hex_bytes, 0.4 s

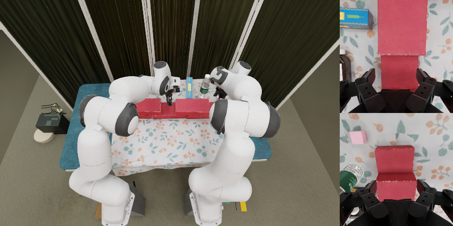R 311 981 707, -24 97 1, 1 2 -100, 76. L 10 997 721, 18 98 2, 1 1 -100, 77. Camera 1136, 0 85 53, 100 0 0

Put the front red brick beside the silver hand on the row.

7CD8AA70980D80C80300A8328B87078068157FB000
